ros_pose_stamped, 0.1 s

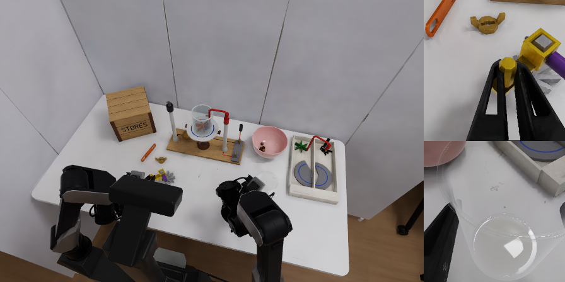R 325 -274 96, 80 -52 -30, -56 -83 -4, 73. L 279 141 69, 95 -2 -32, -1 -100 5, 12. Camera -138 -195 965, 57 14 -81, 24 -97 0
right_pose: {position: {x: 0.3251, y: -0.2745, z: 0.0955}, orientation: {x: 0.766, y: -0.246, z: 0.572, w: 0.159}}
right_gripper: {position: 0.0730}
left_pose: {position: {x: 0.2787, y: 0.1414, z: 0.0685}, orientation: {x: 0.814, y: 0.012, z: 0.581, w: 0.022}}
left_gripper: {position: 0.0120}

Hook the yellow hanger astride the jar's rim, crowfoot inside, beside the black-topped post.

right_pose: {position: {x: 0.3224, y: -0.2821, z: 0.0680}, orientation: {x: 0.768, y: -0.241, z: 0.565, w: 0.181}}
right_gripper: {position: 0.0324}
left_gripper: {position: 0.0000}
